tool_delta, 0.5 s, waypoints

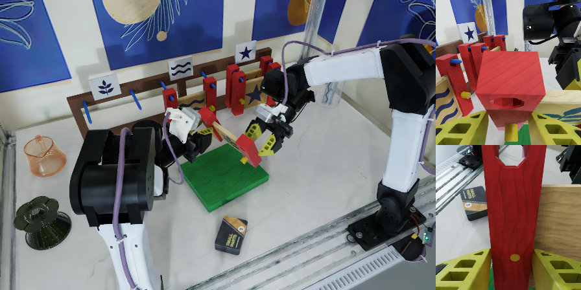R 98 557 550, -63 48 -61, -73 -11 68, 33. L -31 523 594, 68 3 73, 72 11 -68, 33. Camera 693, 0 70 71, 100 0 0

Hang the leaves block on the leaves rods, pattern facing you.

R501499500501499499521 L500500500501500500467
